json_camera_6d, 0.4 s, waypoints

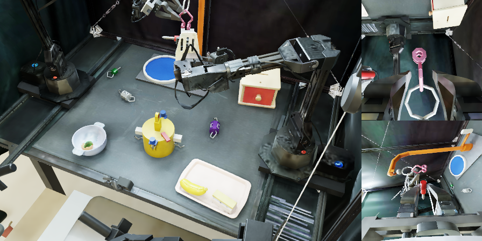R 8 -244 991, -2 -65 76, -6 76 65, 16. L -4 -345 1067, 79 56 25, 33 -74 59, 33. Camera 948, 0 -68 -74
{"right": {"position": [0.008, -0.244, 0.991], "rotation": [0.998, 0.033, 0.053, -0.060, 0.760, 0.647], "gripper": 0.016}, "left": {"position": [-0.004, -0.345, 1.067], "rotation": [-0.516, 0.380, 0.768, 0.334, -0.736, 0.588], "gripper": 0.033}}

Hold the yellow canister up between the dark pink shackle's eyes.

{"right": {"position": [0.008, -0.244, 0.991], "rotation": [0.998, 0.033, 0.054, -0.060, 0.760, 0.647], "gripper": 0.000}, "left": {"position": [-0.043, -0.365, 1.055], "rotation": [-0.532, 0.425, 0.733, 0.337, -0.687, 0.643], "gripper": 0.050}}
